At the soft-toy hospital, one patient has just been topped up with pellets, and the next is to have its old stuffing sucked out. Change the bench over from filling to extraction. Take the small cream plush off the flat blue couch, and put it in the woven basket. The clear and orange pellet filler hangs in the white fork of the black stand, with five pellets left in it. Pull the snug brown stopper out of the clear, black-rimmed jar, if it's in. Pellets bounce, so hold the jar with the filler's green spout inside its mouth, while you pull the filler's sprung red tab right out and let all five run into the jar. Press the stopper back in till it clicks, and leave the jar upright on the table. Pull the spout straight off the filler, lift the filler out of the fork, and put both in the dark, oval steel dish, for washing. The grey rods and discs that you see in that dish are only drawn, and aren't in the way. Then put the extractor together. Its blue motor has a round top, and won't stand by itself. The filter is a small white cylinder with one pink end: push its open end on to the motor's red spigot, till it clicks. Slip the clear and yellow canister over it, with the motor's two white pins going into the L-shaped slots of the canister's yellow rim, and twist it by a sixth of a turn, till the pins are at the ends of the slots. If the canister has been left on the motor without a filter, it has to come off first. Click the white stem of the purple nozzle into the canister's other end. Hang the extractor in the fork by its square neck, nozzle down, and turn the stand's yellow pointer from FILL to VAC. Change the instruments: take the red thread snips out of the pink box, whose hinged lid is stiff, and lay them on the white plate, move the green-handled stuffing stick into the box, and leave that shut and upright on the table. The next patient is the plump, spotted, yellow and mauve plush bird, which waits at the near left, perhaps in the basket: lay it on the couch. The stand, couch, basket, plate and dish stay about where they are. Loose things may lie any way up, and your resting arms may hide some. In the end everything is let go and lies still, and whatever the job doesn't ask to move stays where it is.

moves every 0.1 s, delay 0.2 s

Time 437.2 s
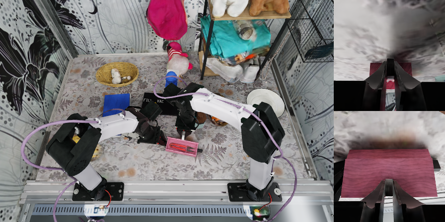C560 R515698332500600502597500478010 L492714329526596497521497598009

R504506515503502499500 L497501494
R504506515503502499500 L498501494
R504505516504502499500 L498501494
R504505516504502499500 L499501494
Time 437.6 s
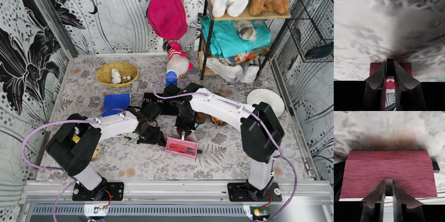C560 R514699332500600501598500478010 L492714328526596496522499598009

R504505516504502499500 L499501494
R504505516504502499500 L499501495
R504505516504502499500 L499501495
R504505514503501499500 L499501496
R503504510503501498500 L499501496
R501502506 L499501497
